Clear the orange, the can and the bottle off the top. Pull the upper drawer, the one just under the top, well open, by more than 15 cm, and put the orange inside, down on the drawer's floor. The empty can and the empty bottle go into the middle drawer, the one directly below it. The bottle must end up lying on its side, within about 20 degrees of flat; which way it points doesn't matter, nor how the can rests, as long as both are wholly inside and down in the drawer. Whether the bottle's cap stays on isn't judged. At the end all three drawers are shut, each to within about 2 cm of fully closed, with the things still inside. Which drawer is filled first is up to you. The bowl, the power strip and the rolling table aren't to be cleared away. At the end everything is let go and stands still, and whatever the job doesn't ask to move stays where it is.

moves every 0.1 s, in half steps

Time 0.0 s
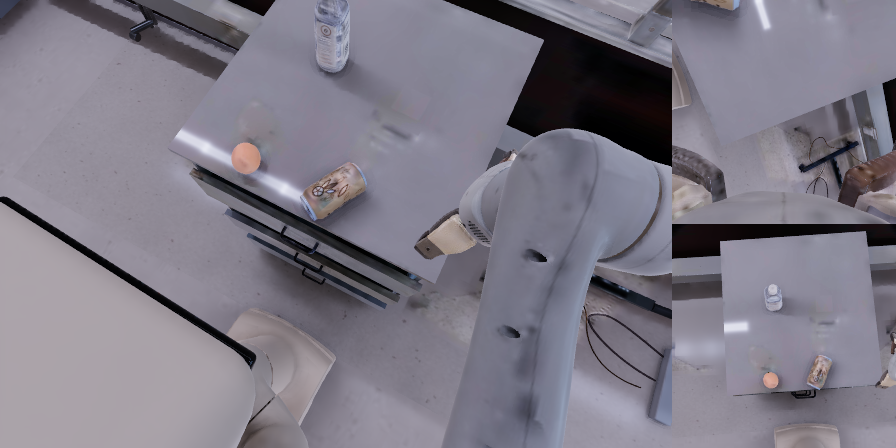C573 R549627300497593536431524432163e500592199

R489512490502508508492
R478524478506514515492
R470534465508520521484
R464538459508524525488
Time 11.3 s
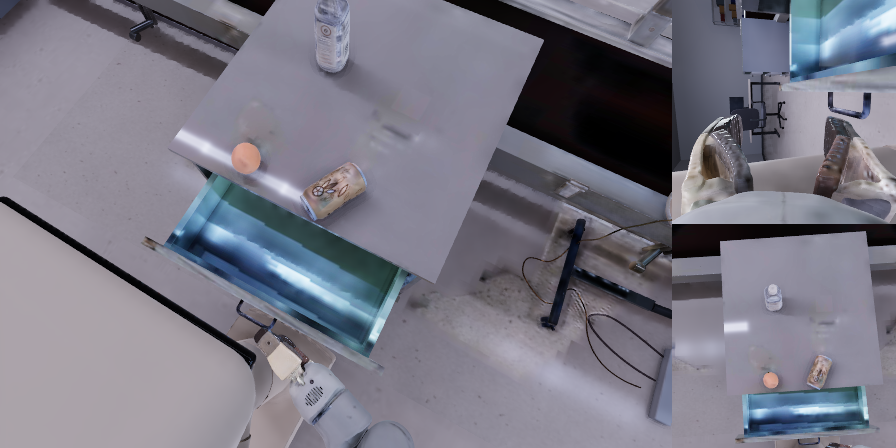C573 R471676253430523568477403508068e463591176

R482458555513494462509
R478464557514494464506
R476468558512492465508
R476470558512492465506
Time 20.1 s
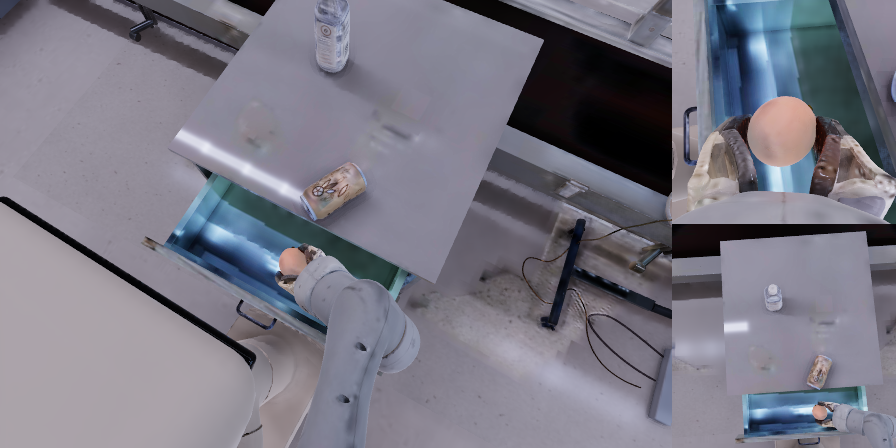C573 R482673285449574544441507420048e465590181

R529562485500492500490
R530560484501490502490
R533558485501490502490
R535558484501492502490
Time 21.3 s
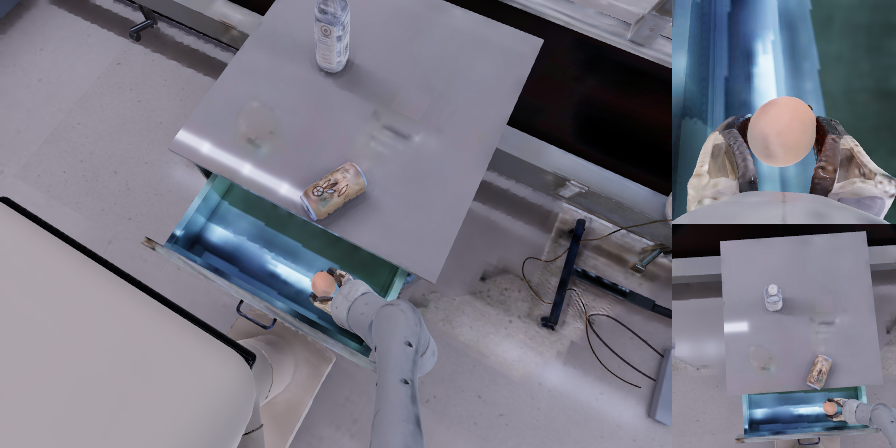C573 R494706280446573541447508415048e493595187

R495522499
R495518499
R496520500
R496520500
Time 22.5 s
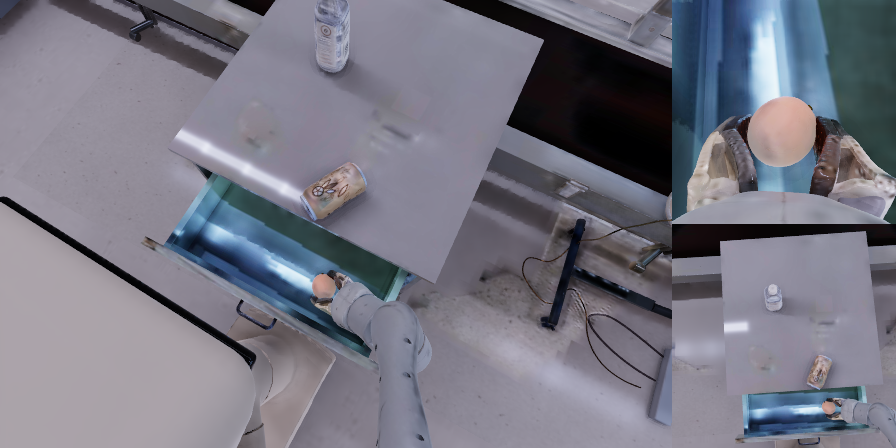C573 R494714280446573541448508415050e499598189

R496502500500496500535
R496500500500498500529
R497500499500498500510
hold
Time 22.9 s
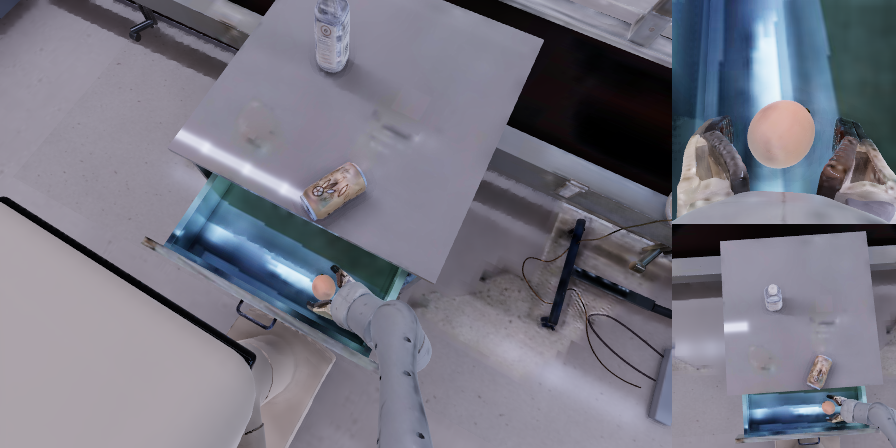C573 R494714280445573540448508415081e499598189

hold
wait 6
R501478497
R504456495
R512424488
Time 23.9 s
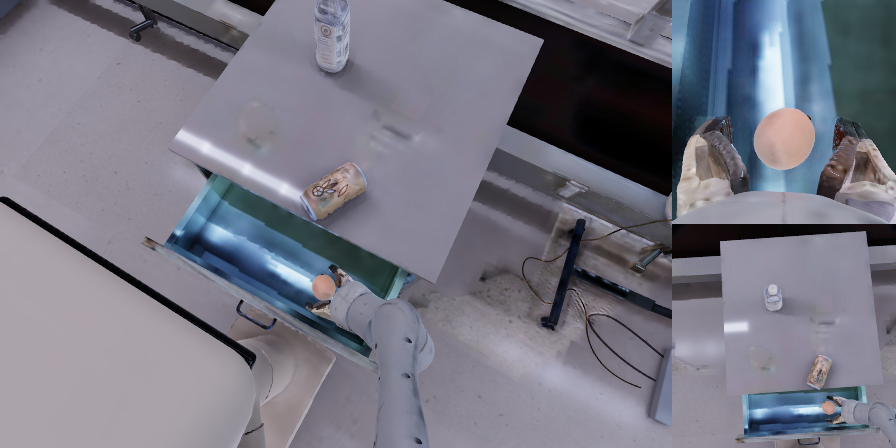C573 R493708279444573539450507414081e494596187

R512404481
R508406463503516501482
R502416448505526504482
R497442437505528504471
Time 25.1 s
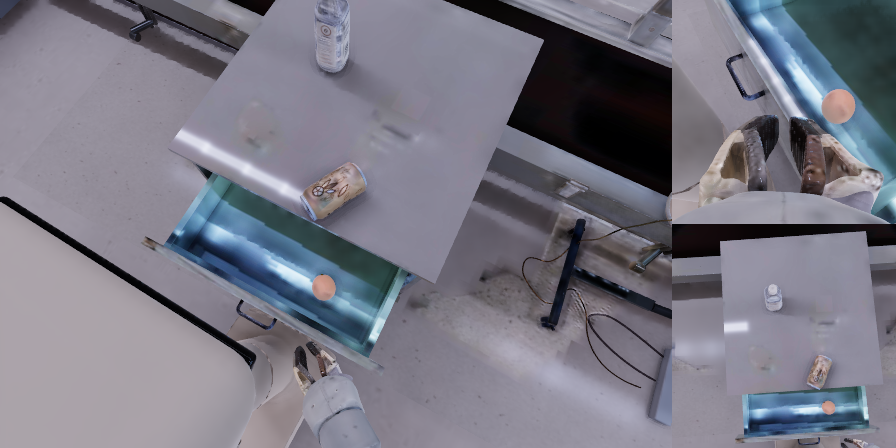C573 R488686246457560568417503445004e443590177

R494544450504522511493
R498558473502514508500
R501566490500506504500
R505562509
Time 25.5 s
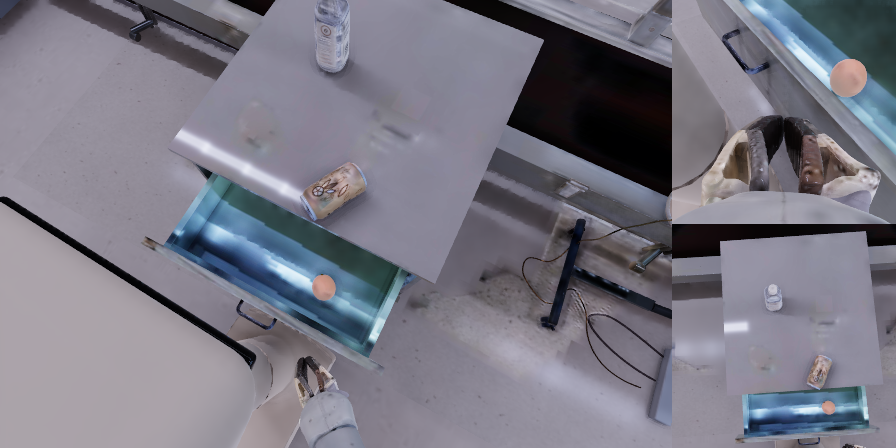C573 R488697241460557572413500451000e448591175

R508556518
R511536531
R514520536
R521508543
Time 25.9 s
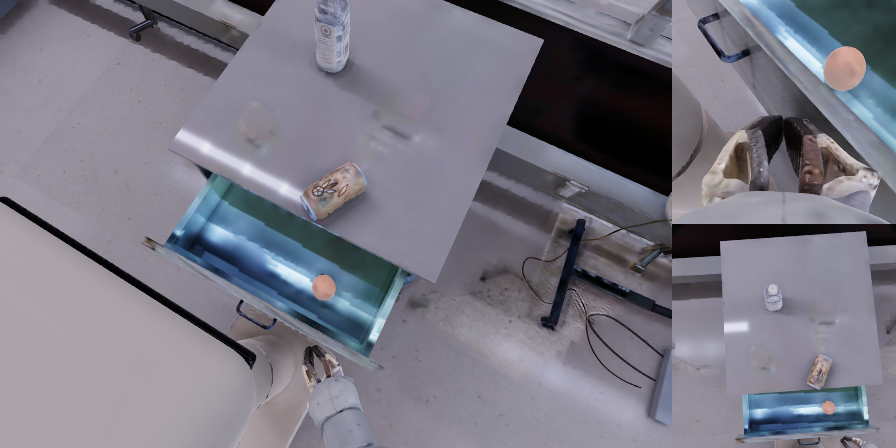C573 R491704247460557571413499451000e460593173

R523502547
R530498559
R533496564
R535496567
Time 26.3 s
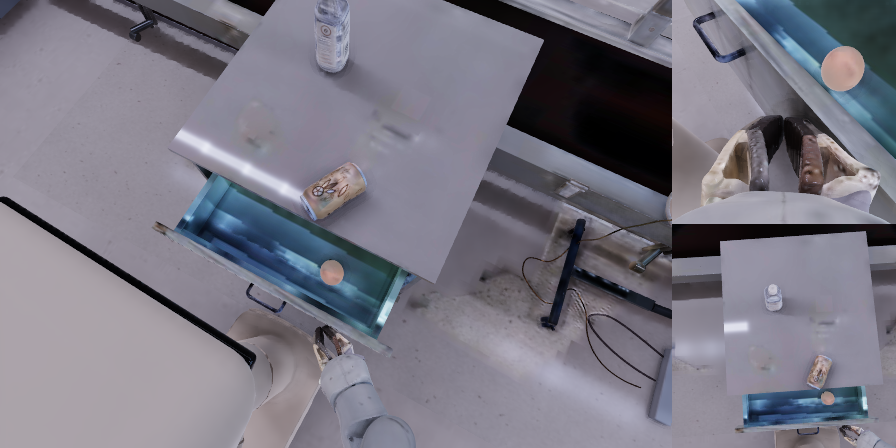C573 R496704258459557571413499451000e469594174

R533496567
R534498568
R534498566
R534498566
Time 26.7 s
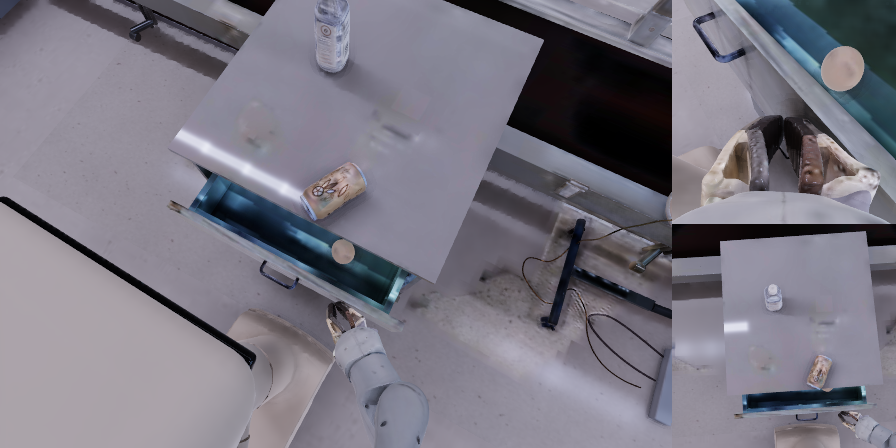C573 R502704270459557571413499451000e480596176

R533496564
R522498541
R519498535
R520500534
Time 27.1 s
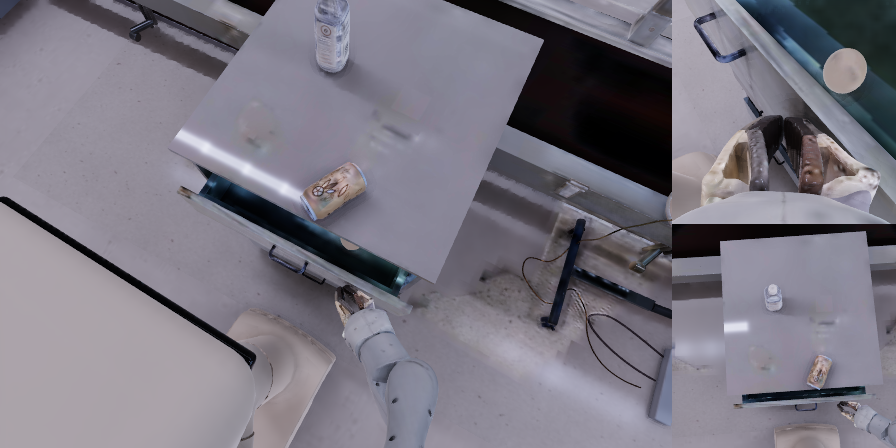C573 R506704279459557571413499451000e488597179

R523498540
R516496528
R512498521
R513500518
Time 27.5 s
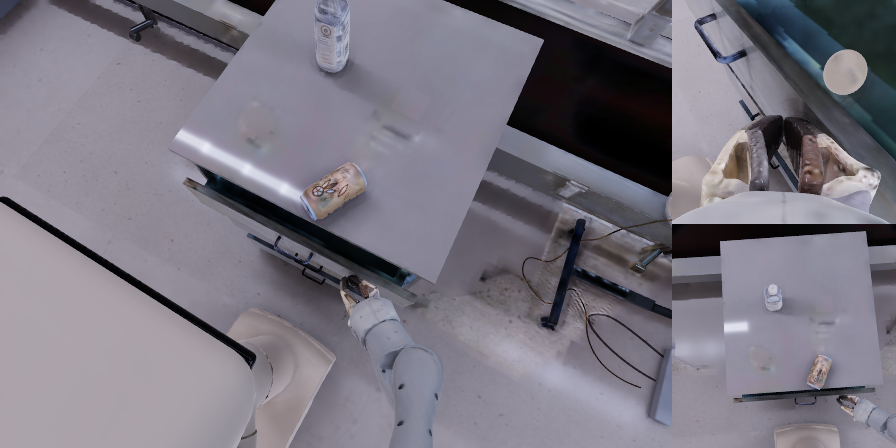C573 R509704284459557571413499450000e493598181

R514500520
R513498518
R512498512
R511498510
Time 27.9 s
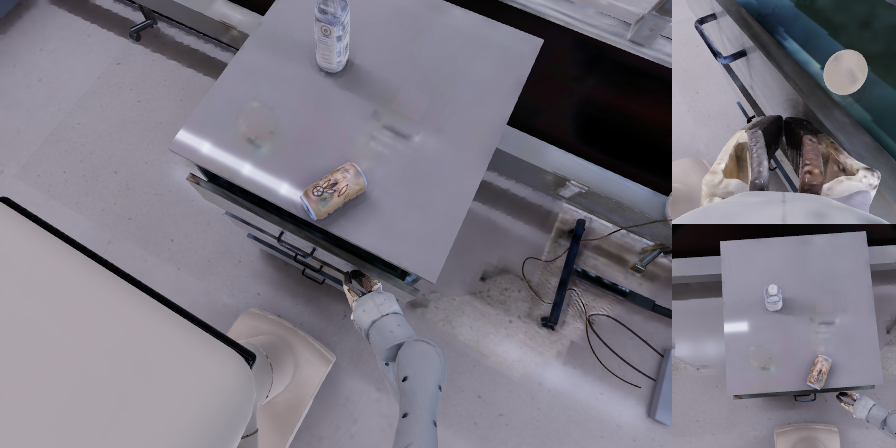C573 R510704286459557571413499450000e495598182

R511498510
R512498512
R512498512
R512498512
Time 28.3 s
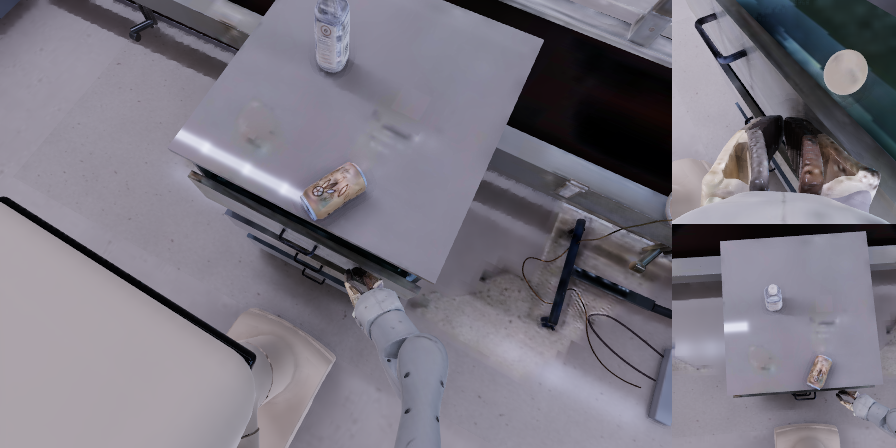C573 R511704288459557571413499450000e497599183

R510498508
R508498505
R507500503
R507500503
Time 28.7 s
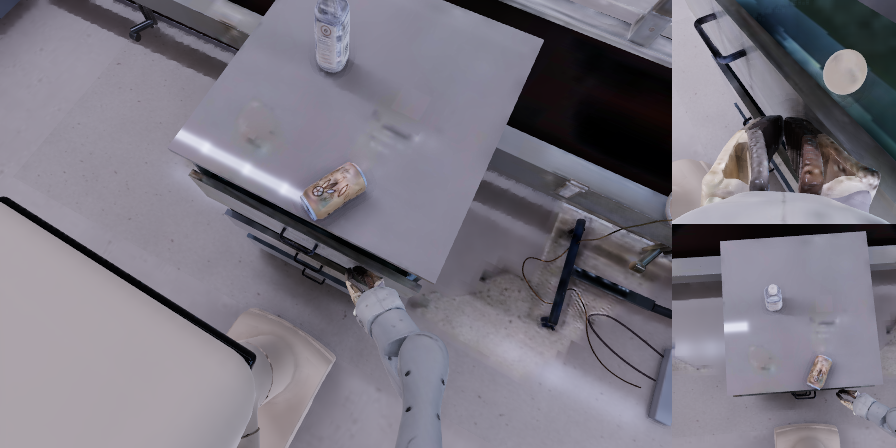C573 R511704288459557571413499450000e497599183

R505498501
hold
hold
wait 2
R491512485499504505514
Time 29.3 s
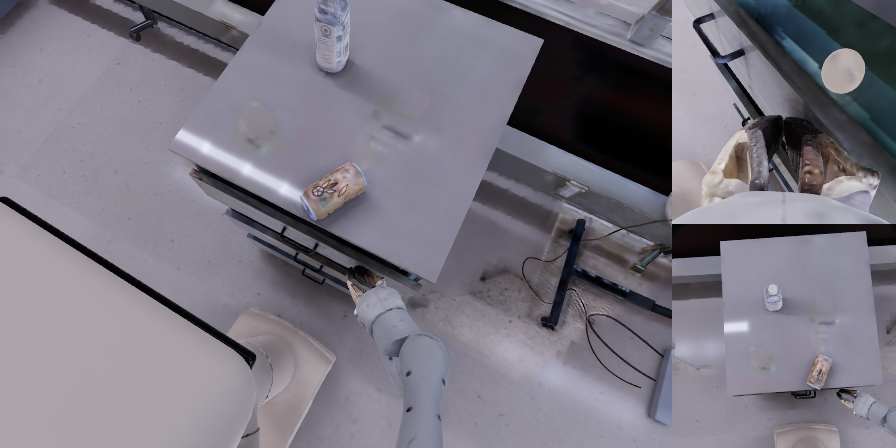C573 R512704288460557572412499452001e497599183

R483524468497506511506
R473542455495504515505
R471548455495506519500
R472556461494508525509
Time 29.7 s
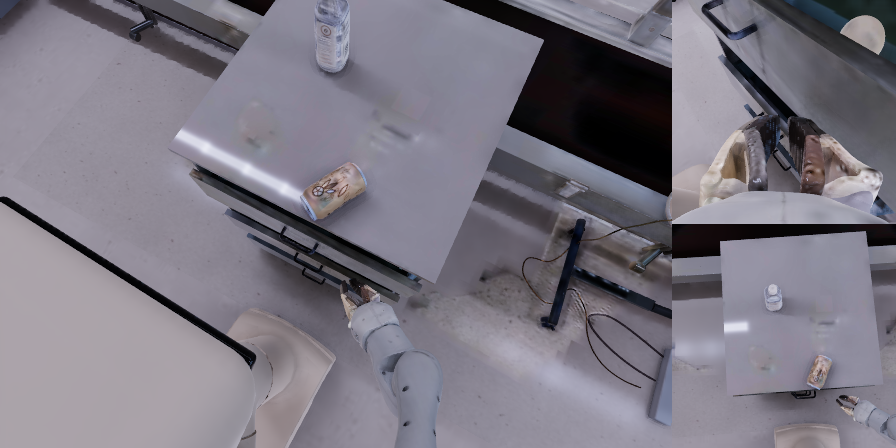C573 R508711281458554573411488457007e500602181

R476562468492510530509
R482566481491510536513
R487568489489512537509
R486570496487510538513
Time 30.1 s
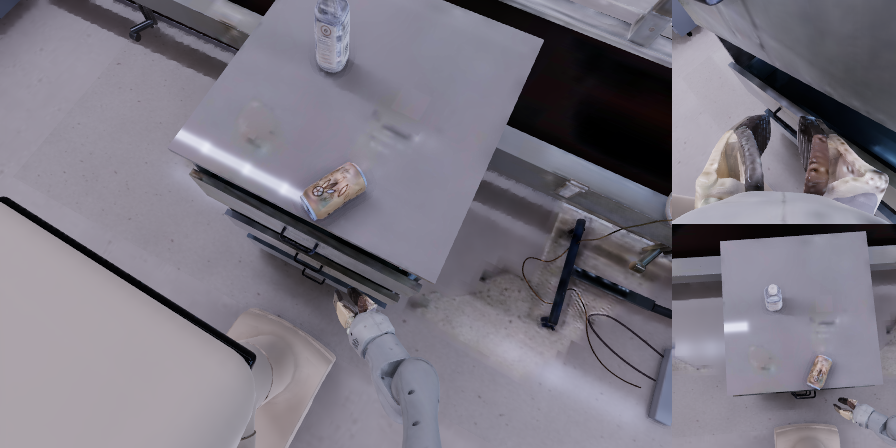C573 R506724278452548573413464466023e513611181

R487570498487508538509
R488570503487508538513
R489570504487508538509
R488568503486508536513
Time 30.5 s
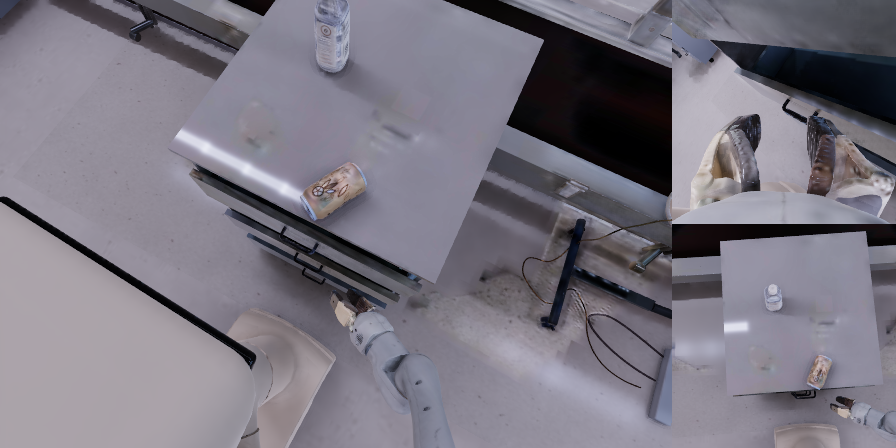C573 R505737279446542573423440477038e530623187

R489568502486508536509
R488568503486506536513
R488570503486504536509
R484568505485504537513
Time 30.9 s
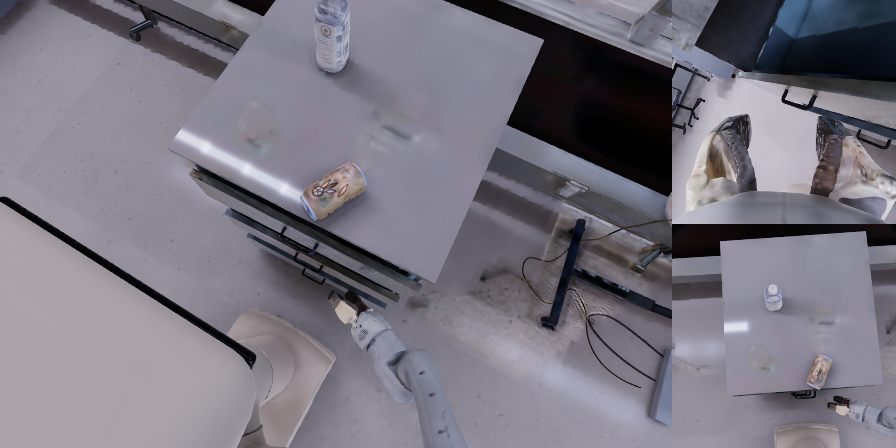C573 R504750280440535572439421487054e544637194

R482568508485504537509
R477564512484504535510
R474560515482504536506
R467550519482502536500
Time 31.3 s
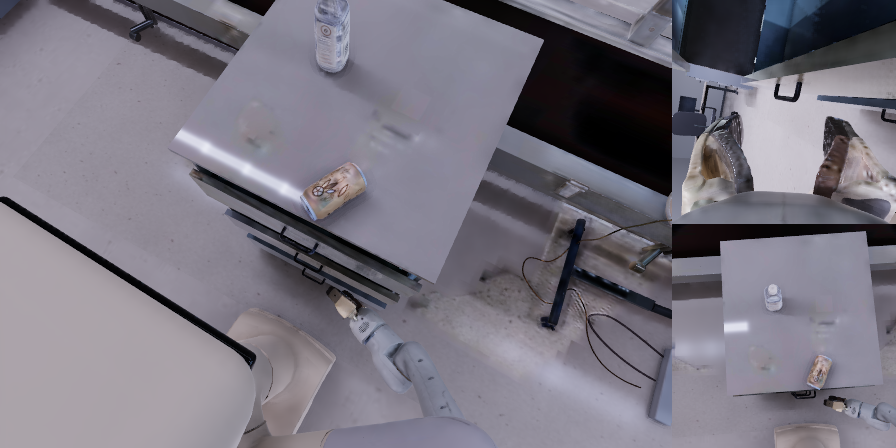C573 R501762283435528571461408500065e554652205

R465546523484500535500
R459540529484500535500
R455538534483500534500
R449526535490500522500
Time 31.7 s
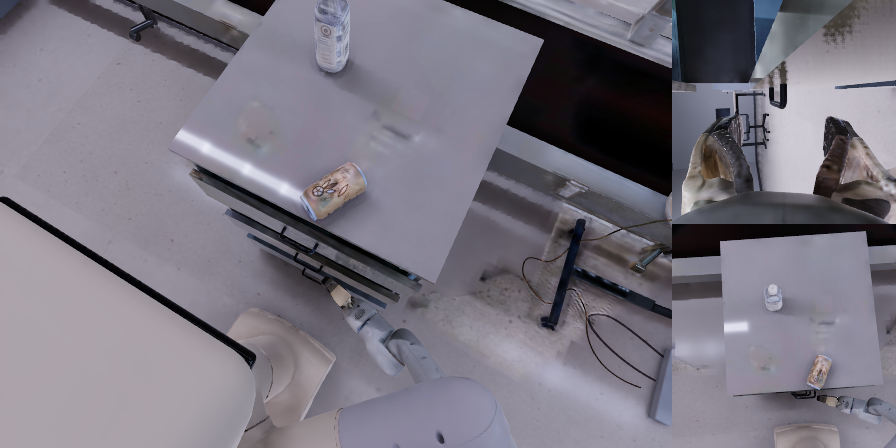C573 R494770290431521569483402512065e560665216

R450516534495498512500
R461506525499498505500
R467502522
R470500520
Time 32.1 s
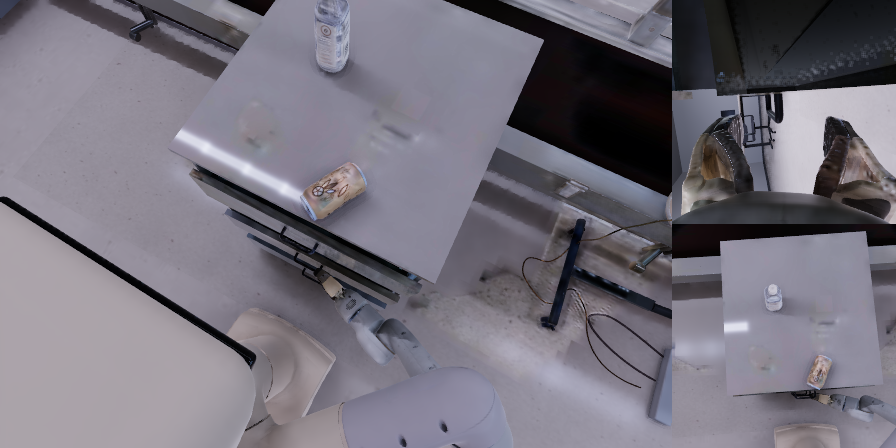C573 R488772296430520569486402514065e561670220

R471498517
R475498513
R481496507
R484496505501498502493
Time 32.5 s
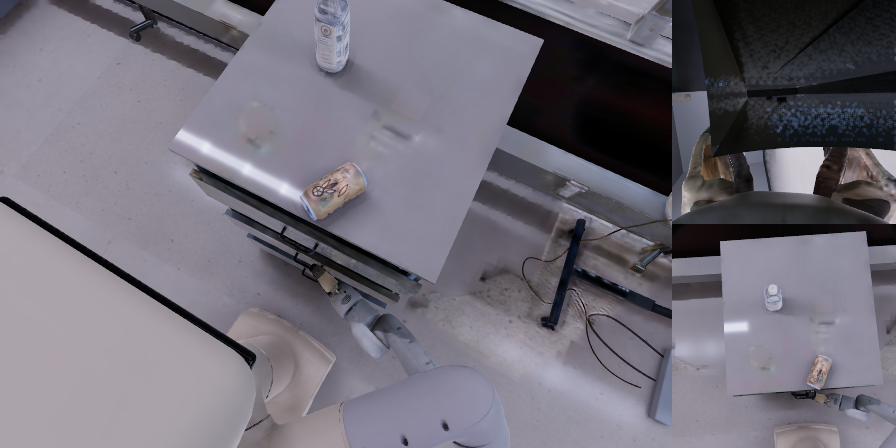C573 R485772299430520569486402514064e561672221

R484498505501498502493
R484498505
R484498505
R484496505
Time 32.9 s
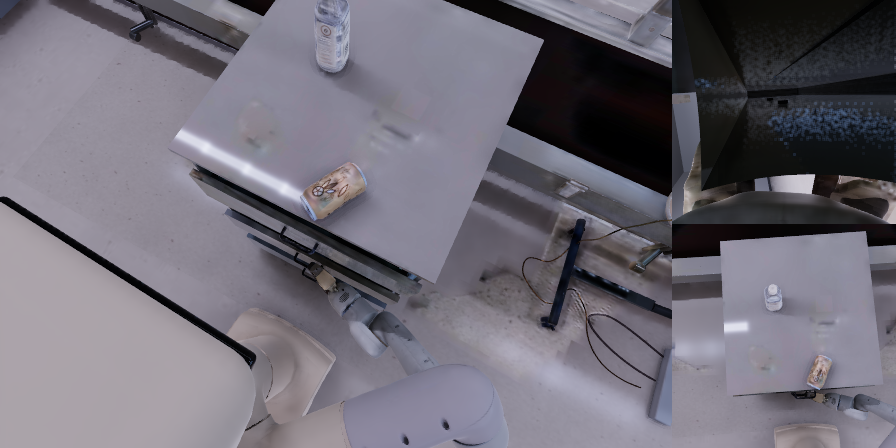C573 R484772300430520569486402514059e561673221

R484496505
R486498504
R488498500501498502460
R492498498501498502460
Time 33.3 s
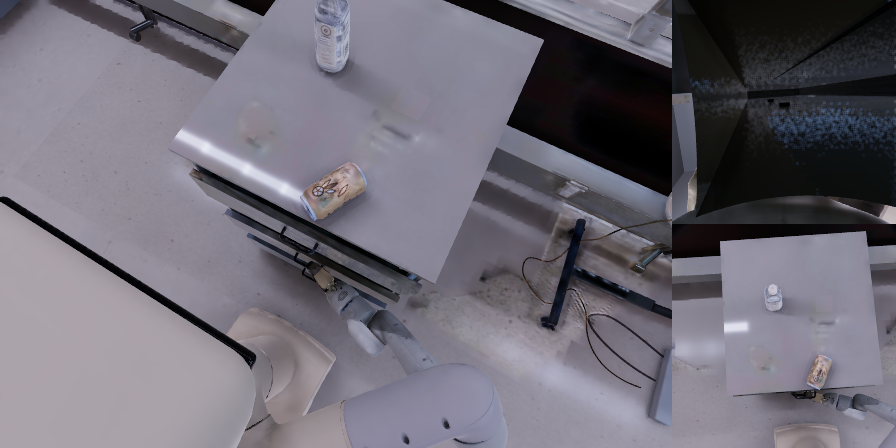C573 R482772301430519569486402514036e561674222

R493496497501498502460
R493498497500500500474
R493498497500500500488
R496502498500500500492
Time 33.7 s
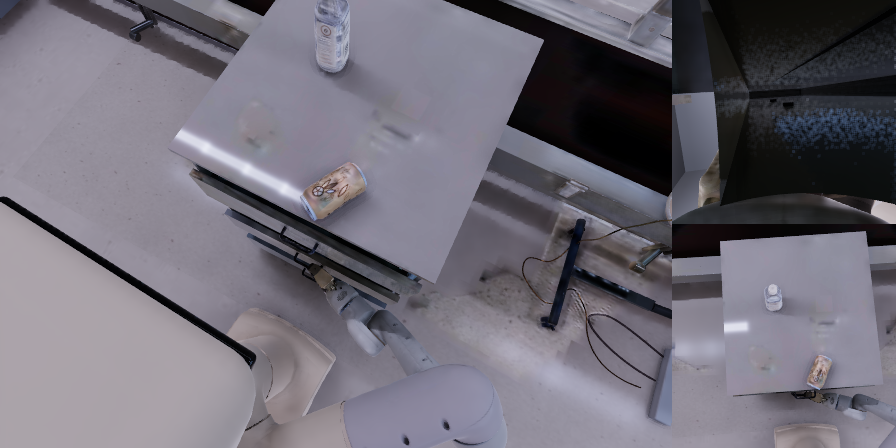C573 R482772301430519569487402513009e561674221

R496502498500498500492
R496502498500498500492
R496502498
R496500498
R496500498
R496502498
R496502498
R496500498
R496500498
R496502498
R496502498
R496500498
R496500498
R496502498
R496502498
R488500479
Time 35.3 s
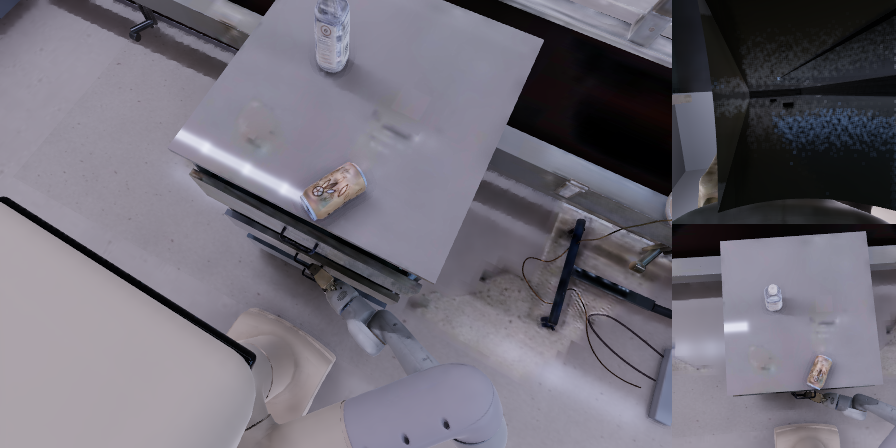C573 R482772301430519569487402513009e561674221

R479500464
R469500444
R466500439
R464500435
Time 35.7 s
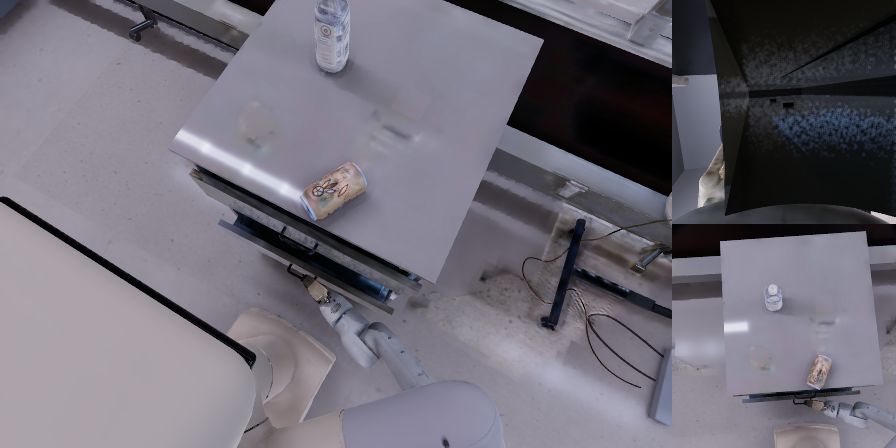C573 R477772291430519569486402513009e561674213

R464500435
R465500437
R465500437
R465500437
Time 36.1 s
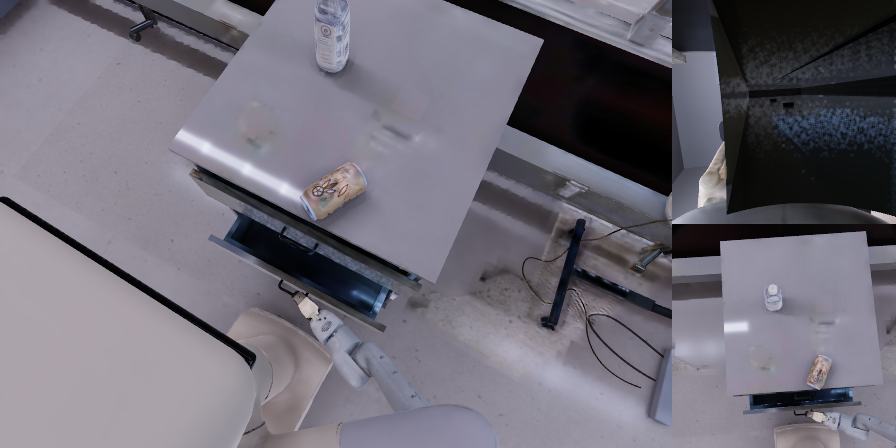C573 R471772279430519569486402513009e559676203

R462500436
R463500438
R466500443
R473500458
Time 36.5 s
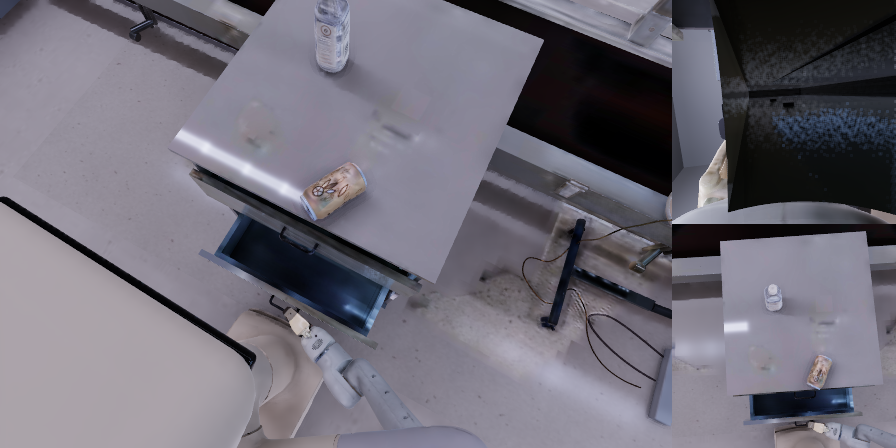C573 R466772268430519569486402513009e557677194

R478500467
R480500470
R480500470
R480500475
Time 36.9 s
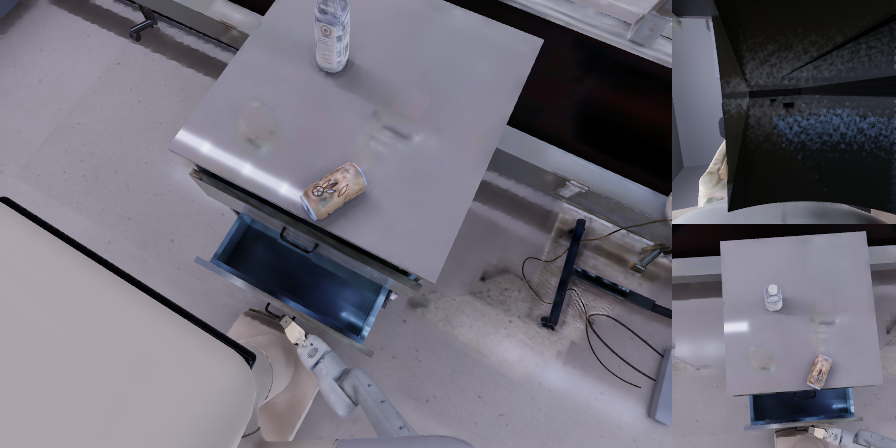C573 R463772263430519569486402513009e556677191

R483500480
R487500487
R488500488
R488500488
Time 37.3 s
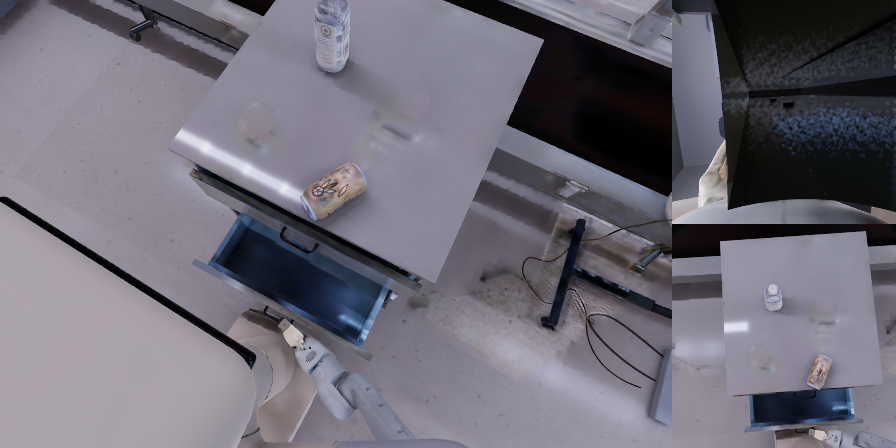C573 R462772261430519569486402513009e555677189

R486500485
R486500485
R486500485
R487500487
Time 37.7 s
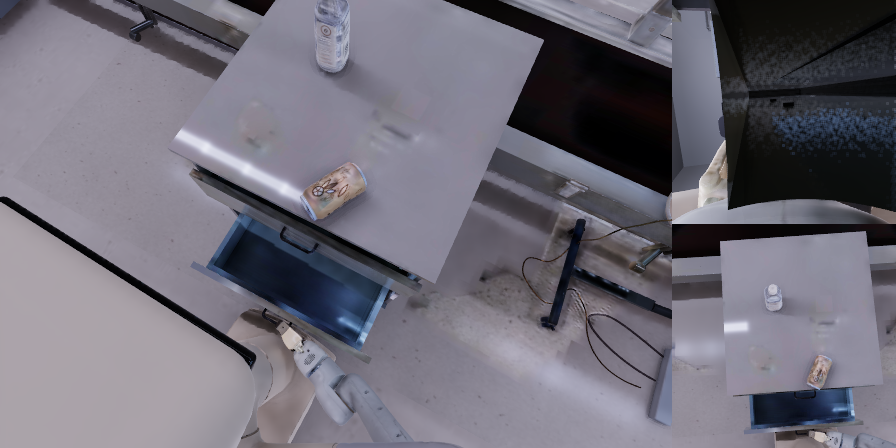C573 R461772259430519569486402513009e555677188

R489500490
R490500494
R491500496
R491500496
R491500496
R491500496
R491500496
R491500496
R491500496
R491500496
R491500496
R491500496
R491500496
R491500496500500500540
R491500496500500500540
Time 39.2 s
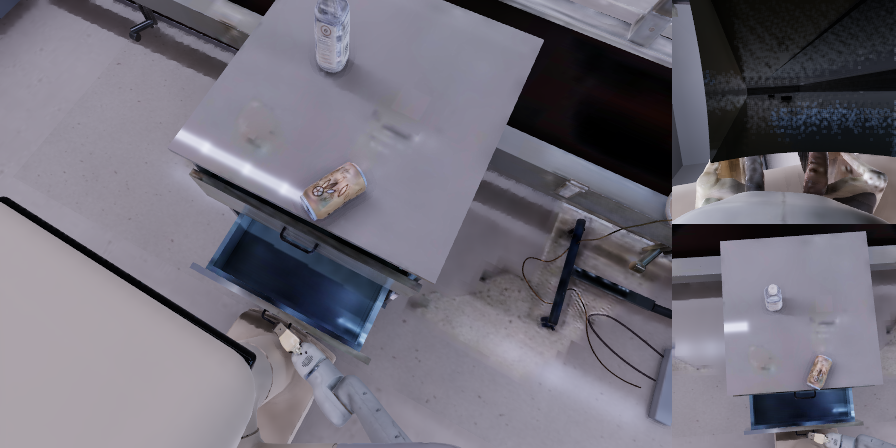C573 R460772258429520568486402514027e555678187

R501496502501502502531
R505498504501502502512
R504500502
hold
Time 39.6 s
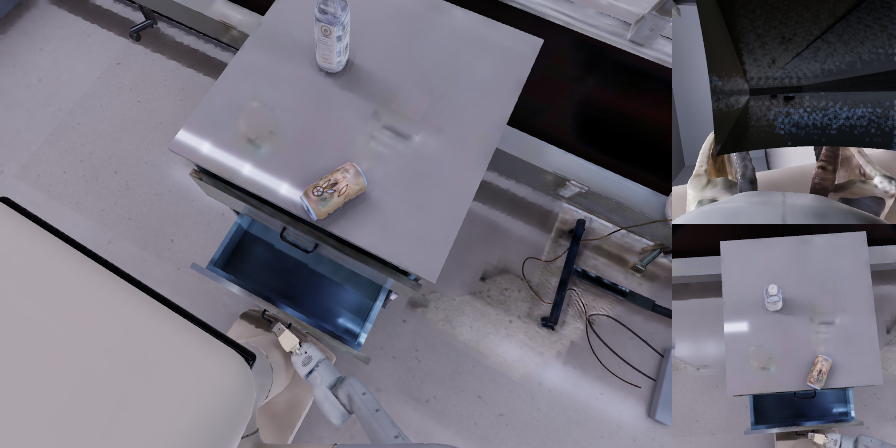C573 R460772258430519569487402513048e555678187

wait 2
R517498485
R533494469
R545492459
R549486457
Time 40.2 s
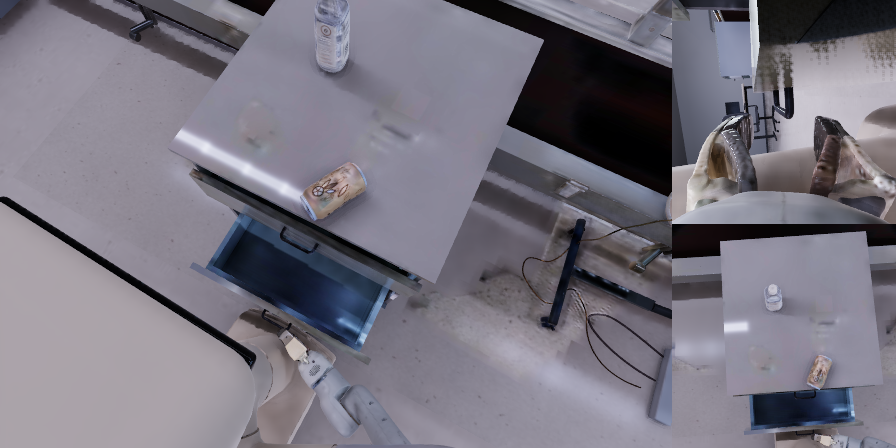C573 R466770252430518569488402513048e553671187

R540452469498498497507
R529420483498498497507
R523396496501498497510
R523388503501500495507
